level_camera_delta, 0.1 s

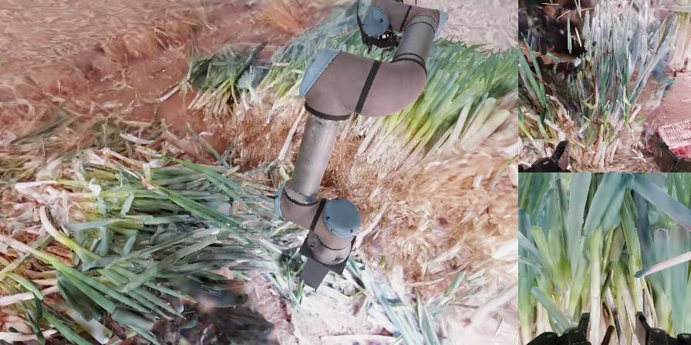R 471 577 1040, 23 93 29, 81 -2 -59, 49. L -553 507 -253, -44 85 27, -52 0 -85, 88. Camera 1361, 0 80 60, 100 0 0

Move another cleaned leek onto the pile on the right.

R400517432498515504499
